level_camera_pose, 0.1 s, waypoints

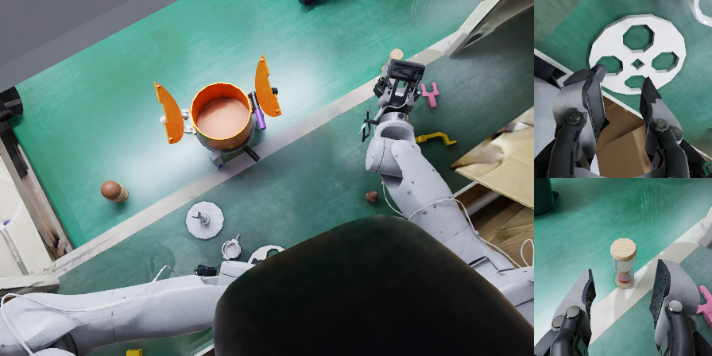R 314 919 444, 18 26 95, 98 0 -19, 51. L -21 961 -43, 10 99 5, 16 -7 99, 27. Camera 1037, 0 98 19, 100 0 0
R578730361518526595598500481051 L495740239510599505516493599027

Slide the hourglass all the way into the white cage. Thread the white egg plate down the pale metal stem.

R578730361517526595598500482052 L497744234511599503516495599027
